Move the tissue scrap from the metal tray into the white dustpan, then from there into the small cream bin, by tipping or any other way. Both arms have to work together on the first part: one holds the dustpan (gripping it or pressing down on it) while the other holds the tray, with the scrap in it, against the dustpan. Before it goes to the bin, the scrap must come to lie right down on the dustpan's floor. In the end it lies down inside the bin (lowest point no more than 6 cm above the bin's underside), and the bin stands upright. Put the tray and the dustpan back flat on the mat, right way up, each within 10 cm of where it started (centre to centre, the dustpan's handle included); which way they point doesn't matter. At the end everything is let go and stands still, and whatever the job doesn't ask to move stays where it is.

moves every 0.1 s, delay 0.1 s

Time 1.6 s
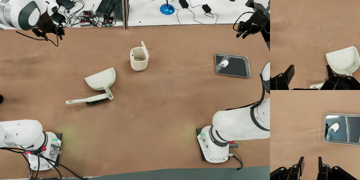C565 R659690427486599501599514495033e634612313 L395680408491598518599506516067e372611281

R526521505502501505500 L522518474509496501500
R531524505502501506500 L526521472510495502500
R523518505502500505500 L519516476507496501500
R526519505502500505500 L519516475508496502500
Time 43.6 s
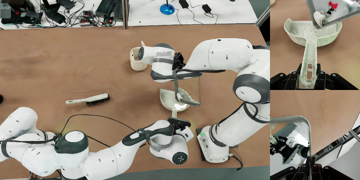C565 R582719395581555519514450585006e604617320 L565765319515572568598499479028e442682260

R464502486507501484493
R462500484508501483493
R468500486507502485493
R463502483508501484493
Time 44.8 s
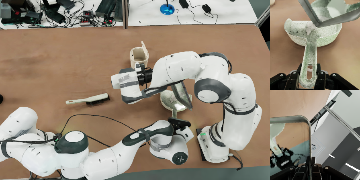C565 R558715380596511528488428568006e575638329 L565765319515572568598499479028e442682260

R483509492504501491493
R484509492504501491493
R485510492504501492493
R486510492503501492493
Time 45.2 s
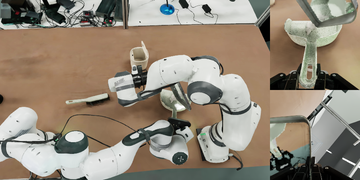C565 R554715379596504527484426565006e570644329 L565765319515572568598499479028e442682260

R487510492503501492493
R487510492503501492493
R489509493503501494493
R491509495502500495493
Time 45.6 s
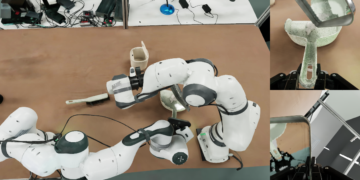C565 R552716377596499527481425563006e567648329 L565765319515572568598499479028e442682260

R493508496501500496493
R495507497501500496493
R496506496501501497493
R496506496501501497493
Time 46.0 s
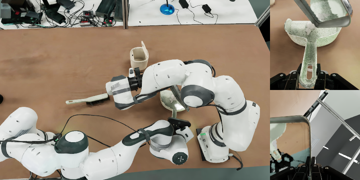C565 R551717377596497527480424562006e565650329 L565765319515572568598499479028e442682260

R496506496500500497493
R497506496
R499504498
hold
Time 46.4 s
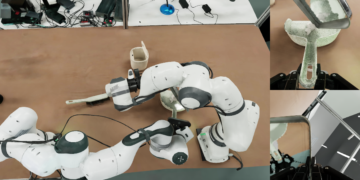C565 R550719376596494527478425562006e564652328 L565765319515572568598499479028e442682260

R501498501
R501497501
R501498500
R502498500
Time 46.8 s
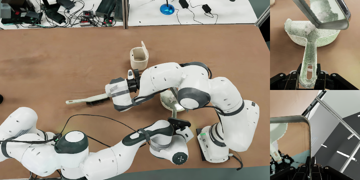C565 R549718376596494527478424562006e563653328 L565765319515572568598499479028e442682260

R502499500
R502499500
R512490506496500505493
R522481512492500511493
R527478515491500513493
R536474517490500517493
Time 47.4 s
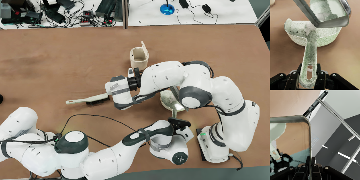C565 R550716378596498526481426564006e566649329 L565765319515572568598499479028e442682260

R541473516490500518493
R539477513490499517493
R542482513492500517493
R543487513493501516493
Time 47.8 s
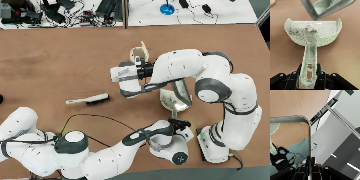C565 R559707386596515524493430571006e578635329 L565765319515572568598499479028e442682260

R545491515494502516493
R534496509496501512493
R534500510498502512493
R535502511499503512493
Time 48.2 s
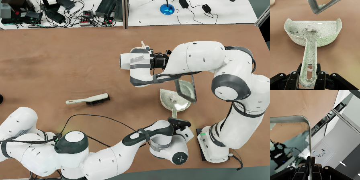C565 R570703392594529521505433574006e590626326 L565765319515572568598499479028e442682260

R539504515500504513493
R532504511499504510493
R534503512500505511493
R534503513500505512493
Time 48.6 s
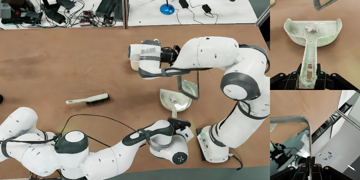C565 R579702398591537516514433573006e597621325 L566765319515572568598499479028e442682260

R538503517501505513493
R530502511500504511493
R531502512501504511493
R532502513501505512493
